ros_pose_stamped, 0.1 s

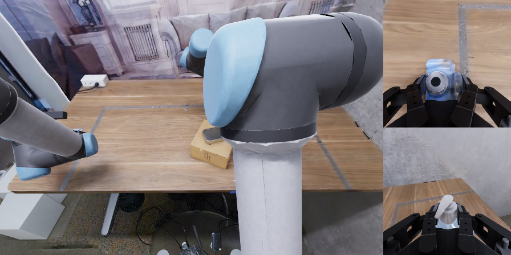R 582 -223 220, -29 -89 -35, -95 31 1, 28. L 547 541 28, 57 1 -82, 1 -100 -1, 56. Camera 23 14 633, 68 1 -73, -1 -100 -2
right_pose: {position: {x: 0.5820, y: -0.2235, z: 0.2203}, orientation: {x: 0.487, y: -0.662, z: 0.332, w: 0.463}}
right_gripper: {position: 0.0282}
left_pose: {position: {x: 0.5468, y: 0.5412, z: 0.0280}, orientation: {x: -0.953, y: -0.004, z: -0.301, w: 0.004}}
left_gripper: {position: 0.0565}

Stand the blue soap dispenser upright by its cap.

right_pose: {position: {x: 0.5837, y: -0.2241, z: 0.2157}, orientation: {x: 0.483, y: -0.662, z: 0.337, w: 0.464}}
right_gripper: {position: 0.0000}
left_pose: {position: {x: 0.5469, y: 0.5412, z: 0.0282}, orientation: {x: -0.953, y: -0.003, z: -0.302, w: 0.004}}
left_gripper: {position: 0.0162}
